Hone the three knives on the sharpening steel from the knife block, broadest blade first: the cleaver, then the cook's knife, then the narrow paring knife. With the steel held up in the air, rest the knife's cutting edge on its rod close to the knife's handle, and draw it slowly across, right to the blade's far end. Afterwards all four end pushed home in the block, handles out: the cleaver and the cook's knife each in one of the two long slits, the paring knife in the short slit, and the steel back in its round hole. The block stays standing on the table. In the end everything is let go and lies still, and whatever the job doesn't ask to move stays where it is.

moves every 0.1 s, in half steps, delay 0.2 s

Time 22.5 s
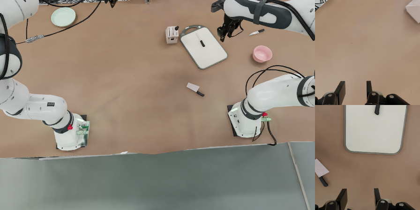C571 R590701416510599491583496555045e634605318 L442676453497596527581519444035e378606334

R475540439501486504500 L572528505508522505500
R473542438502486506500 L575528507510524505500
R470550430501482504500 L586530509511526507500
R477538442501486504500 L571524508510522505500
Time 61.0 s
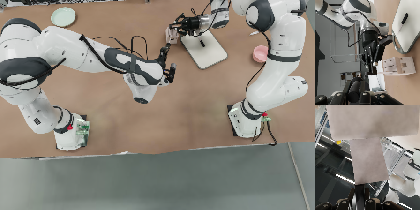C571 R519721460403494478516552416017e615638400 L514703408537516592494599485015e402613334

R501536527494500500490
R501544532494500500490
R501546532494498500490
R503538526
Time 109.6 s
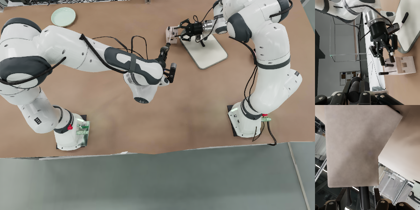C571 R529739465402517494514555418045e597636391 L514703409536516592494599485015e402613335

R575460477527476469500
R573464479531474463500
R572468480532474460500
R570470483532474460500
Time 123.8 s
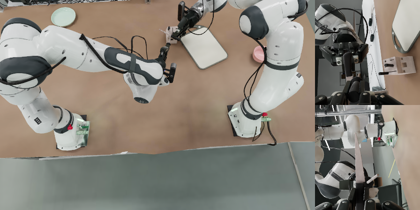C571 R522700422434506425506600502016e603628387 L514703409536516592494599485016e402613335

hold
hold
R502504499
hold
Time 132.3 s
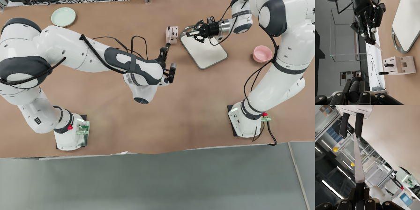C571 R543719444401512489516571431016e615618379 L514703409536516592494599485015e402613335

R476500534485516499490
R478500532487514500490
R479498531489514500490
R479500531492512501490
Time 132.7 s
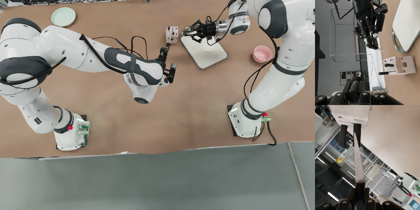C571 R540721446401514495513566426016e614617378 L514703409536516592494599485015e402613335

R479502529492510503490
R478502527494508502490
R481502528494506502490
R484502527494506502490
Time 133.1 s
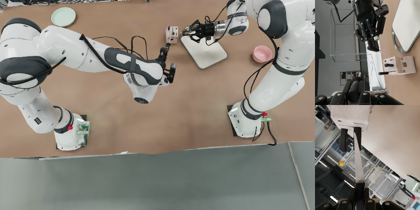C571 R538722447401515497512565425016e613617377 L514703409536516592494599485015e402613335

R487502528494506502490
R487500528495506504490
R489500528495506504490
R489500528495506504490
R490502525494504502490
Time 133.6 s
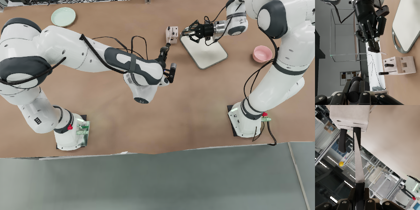C571 R538722448401515498511565425016e613618378 L514703409536516592494599485015e402613335

R492502520
R496500512
R500500506
R503498501
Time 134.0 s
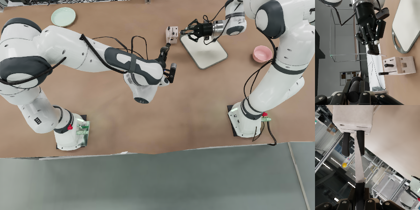C571 R536723450401514499510563423016e612619379 L514703409536516592494599485015e402613335

R504496499
R503494497
R500494496
R500496496
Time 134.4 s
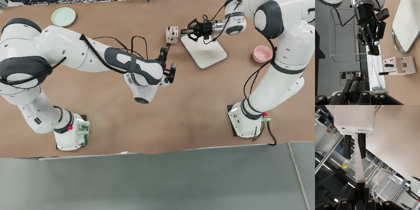C571 R536723451401514499510563423016e611619379 L514703409536516592494599485015e402613335

R500496496
R500498496
R500498496
R501498497
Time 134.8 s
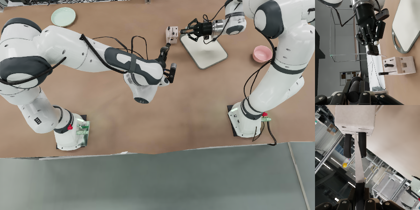C571 R536722451401514499510563423016e611619379 L514703409536516592494599485015e402613335

R501500497
R499502498
R496504500
R492508501
R488512502500498500490
R487512505
R486514507
R484514510
R487512511
R489510510
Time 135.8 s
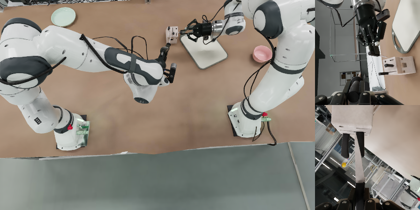C571 R535723450401514498510563423016e611620379 L514703409536516592494599485015e402613335

R491508510
R493506509
R493506509
R496504506
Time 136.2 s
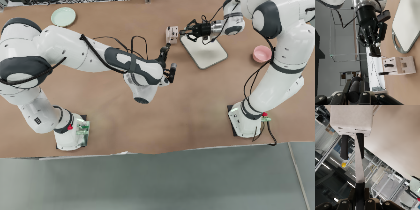C571 R534724451401514498510563423016e610620380 L514703409536516592494599485015e402613335

R500502504
hold
R504498500
R504498500
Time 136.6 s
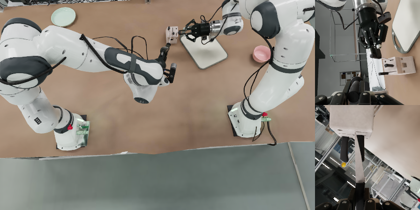C571 R533725452401514498510563423016e610621381 L514703409536516592494599485015e402613335

R504498500
hold
hold
hold
hold
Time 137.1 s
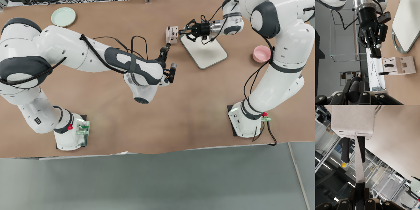C571 R534725452401514498510563423016e610621381 L514703409536516592494599485015e402613335

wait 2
R499500498
hold
R497502499
R497504499
R496504501
R496506501
R494506502
R495508504
R493508505
R494510507
R492510507496502501490
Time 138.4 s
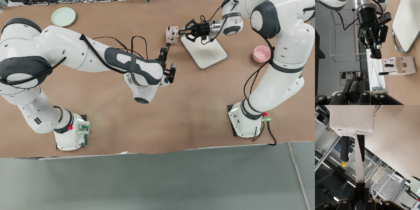C571 R533725451401514498510563423016e610621381 L514703409536516592494599485015e402613335

R493512509494502500490
R495512510492502501490
R495512510491502499490
R496508512491502499490
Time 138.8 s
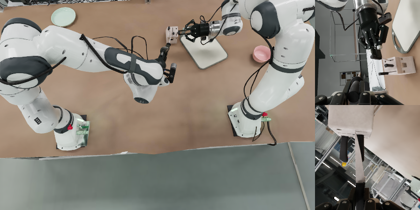C571 R532725451401513498510563423016e609621381 L514703409536516592494599485015e402613335

R496506512491502499490
R496506512494500500490
R498506511
R497506510
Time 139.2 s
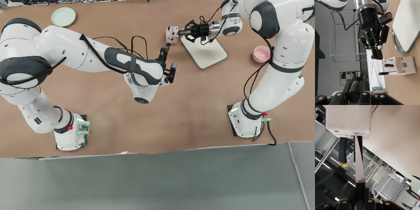C571 R532726452401513498510561422016e609622382 L514703409536516592494599485015e402613335

R498506505
hold
hold
hold
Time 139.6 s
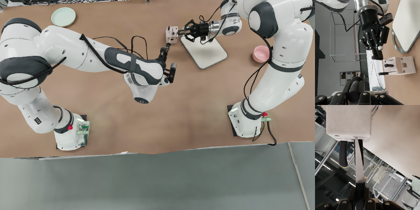C571 R532727453401514498510560421016e609623383 L514703409536516592494599485015e402613335

R499496498
R500496500
hold
hold
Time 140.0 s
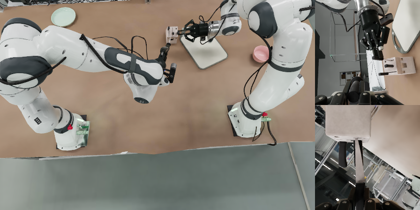C571 R532727453401513498510560420016e609623383 L514703409536516592494599485015e402613335

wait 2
R501500502497502499490
R500502506496502500490
R500508513493504498490
R500512517491504499490
R499522522491504499490
R498532524493502498490
R497542527
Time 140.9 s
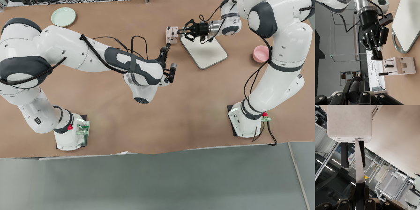C571 R532726454401513499508557418016e608624384 L514703409536516592494599485015e402613335

R498546529
R496548529
R497544527
R498536522
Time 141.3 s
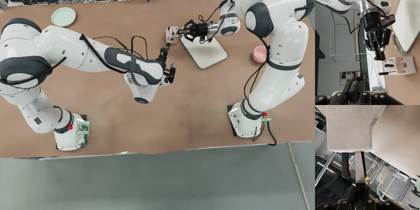C571 R532731458401513500508555417016e607627387 L514703409536516592494599485015e402613335

R496530518
R497526516
R497524516
R499520513
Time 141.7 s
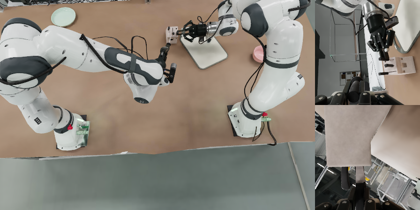C571 R532736460401513499508555417016e606631391 L514703409536516592494599485015e402613335

R499520513
R498520511
R497516510
R498514507
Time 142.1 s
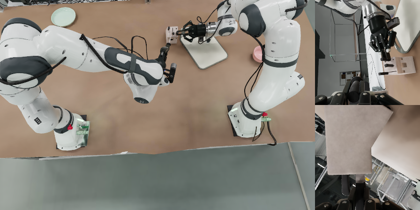C571 R532738462401513499508555417016e606633392 L514703409536516592494599485015e402613335

R498514507
R500510504
R500508504
R499506503
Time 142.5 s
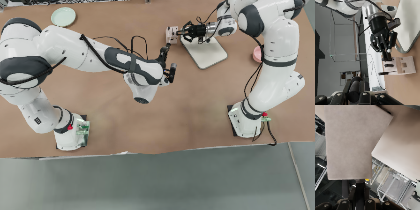C571 R532739463401513499508555417016e605634393 L514703409536516592494599485015e402613335

R499506503
R498506501
R498506501
R498506501
R500504500
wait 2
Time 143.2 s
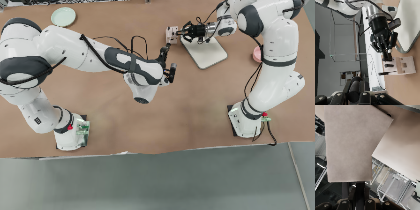C571 R531740463401513499508554417016e605635394 L514703409536516592494599485015e402613335

hold
hold
R500500500502500499529
R500500500500500500529
R500500500500500500528
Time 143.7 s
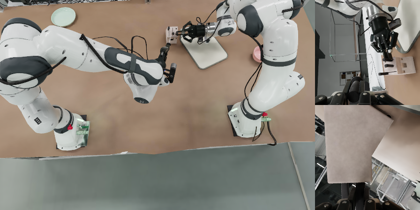C571 R531740463401513499508555417017e605635394 L514703409536516592494599485015e402613335

R500500500500500500519
R500500500500500500510
hold
hold
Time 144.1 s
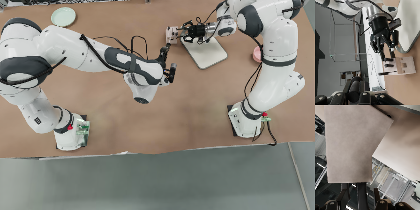C571 R531740463401513499508555417046e605635394 L514703409536516592494599485015e402613335

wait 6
R509496497 L507498514494498500490
R519490495 L512498527485496501490
R540478494499498498500 L524496553475492503490
R559468491500494496500 L533494571467488504490
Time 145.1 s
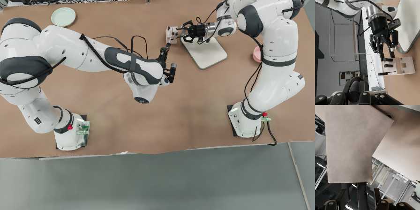C571 R532740464401513499508555417045e606635394 L514703409535518592494598483015e401613335

R573450497500486489500 L537494582465486502490
R580432503499482485500 L541500583463488503490
R563434504499484485500 L537510567471490502490
R552426515498482484500 L538522563472492504490
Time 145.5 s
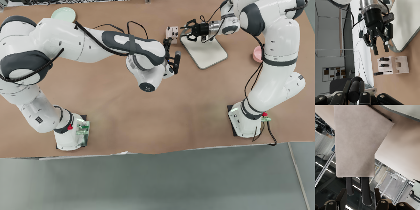C571 R540736465401515496512556418045e609633394 L517700419529534589495594466015e401614338

R542424521495480481500 L539528560470490505490
R535432521495480481500 L538528556472492504490
R534428530495478481500 L541526564470490505490
R535426536495478481500 L540528568468490505490
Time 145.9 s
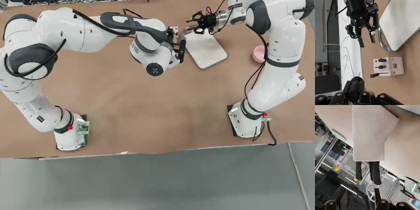C571 R547726469403522488522556420045e612630392 L521700428524547585496588452015e403616344

R531438533496480482500 L537530561472492504490
R528442535496482482500 L540534568467490504490
R524450532496482482500 L542540574463488505490
R516468522494486485500 L544548580457488505490
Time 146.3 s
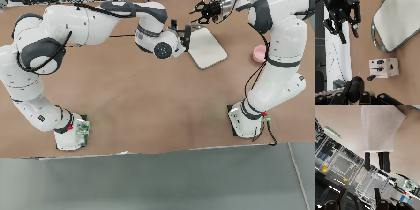C571 R551716475406528480532555423045e614629392 L525700437520559578498580440015e406621350

R511488513495490487500 L542554585458486507490
R508502504494492489500 L530554566469488507490
R506510498493494492500 L524562555470488507490
R507510495493496494500 L520566542473490508490
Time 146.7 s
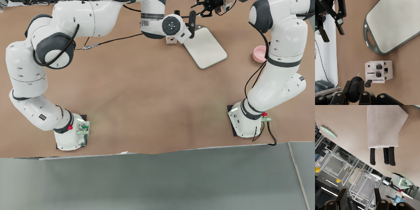C571 R553711478408531476538553424045e615629392 L529702448516573566501567426015e411629358

R508506497495496493500 L517564534475490507490
R506502498496498495500 L510560528481492507490
L506558521486494507490
L501556515489494506490
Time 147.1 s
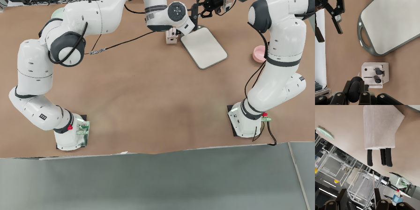C571 R553712478409532474540551424045e615630393 L532707454513580559503559419015e415637364

L499550509490494508490
L496544506492494507490
R497502497 L494542502492496507490
L494542500494496507490
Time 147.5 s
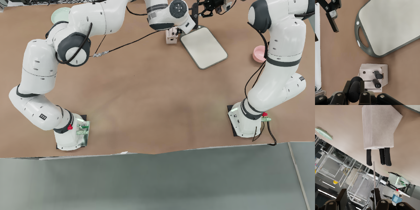C571 R554712478409533474540550423045e615630393 L532711457513581557504557418015e417642366

L494544500494496507490
L493540498495496508490
L493536498496498508490
L492532496496498508490
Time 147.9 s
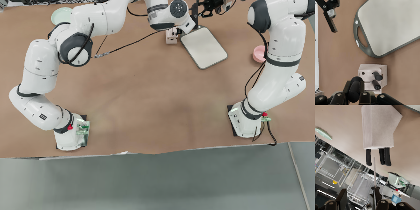C571 R553712477409533473541550424045e614630393 L533714457513582556504556417015e418644367

L492528495496498508490
L493526494496496506490
L492526495496496506490
L494524496496498506490
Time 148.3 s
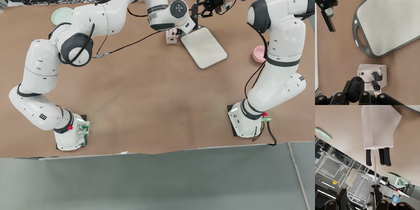C571 R553712477409533473541550424045e614630393 L532715458512582556504556417015e418645368

L497518497
L499508498
hold
L500496500
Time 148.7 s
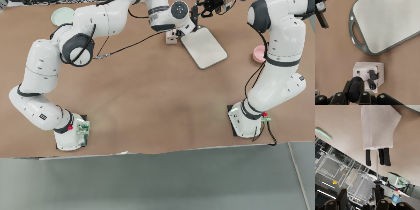C571 R553712477409533473541550423045e614630393 L532718457510583554503554416015e419646368

L500494500
hold
hold
hold
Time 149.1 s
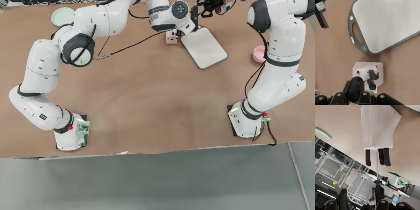C571 R553712477409533473541550423045e614630393 L532718457510583554503554416015e419646368

hold
L498502501
L499504503
L498508507503498501490
L498512511
L499512513
L499512515
L499508515
L500504513
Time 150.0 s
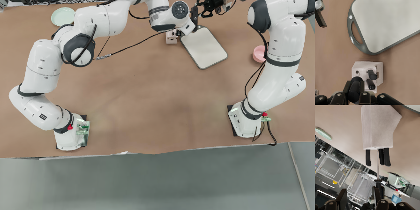C571 R553712477409533473541550424045e614630393 L532719457509584554503554416015e419647368

L500500513
L500500513
L502500510
L503500508
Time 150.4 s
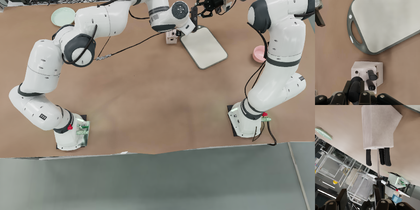C571 R553712477409533474540550424045e614630393 L531719458509584554504554416015e419648369

L503500503
hold
hold
hold
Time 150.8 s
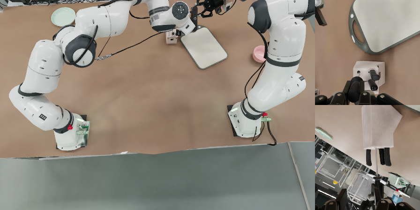C571 R553712477409533474540550423045e614630393 L532720459508583555503555417015e420648369

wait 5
L503500501
L503502503
L503502503
L504504505
L504504505
L504506505
L504506505
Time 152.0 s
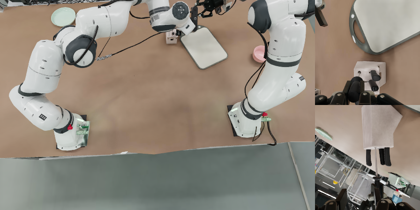C571 R553712477409533474540550423045e614630393 L532720459508583555504555417015e420648369

L503506503
L503504503
L503502503
hold
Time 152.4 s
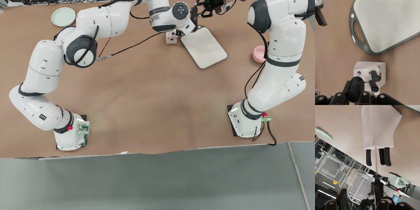C571 R553712477409533474540550423045e614630393 L532720460508583555504555417015e420649369

hold
hold
hold
hold
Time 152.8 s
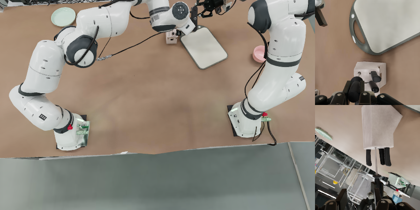C571 R553712477409533474540550424045e614630393 L532721460509583555504555417015e420649369

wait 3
L498502501
L497506503
L498510505
L496514508
L497518510
L498518511
L499520513
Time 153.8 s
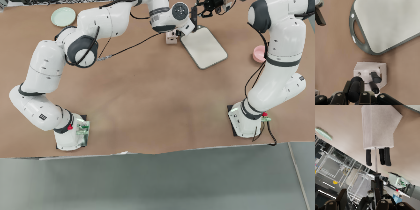C571 R553712477409533474540550424045e614630393 L532722461509583556504555417015e421650369

L499522515
L499522515
L500522517
L500522517
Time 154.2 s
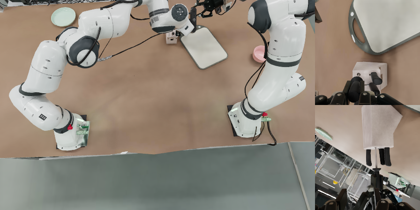C571 R553712477409533474540550424045e614630393 L531725463508583556504555417015e421652370

L502522516
L502522516497502499490
L502522516
L501522519
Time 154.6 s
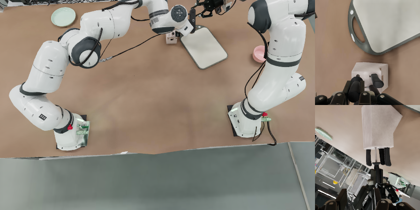C571 R553712477409533474540550424045e614630393 L531729465509583556505555417015e422655371

L501522519
L501516515
L500514513
L500512511
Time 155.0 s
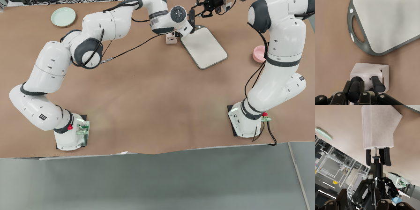C571 R553712477409533474540550424045e614630393 L531732467509583555505555417015e422658372

L500510511
L500512511
L500512511
L502512510
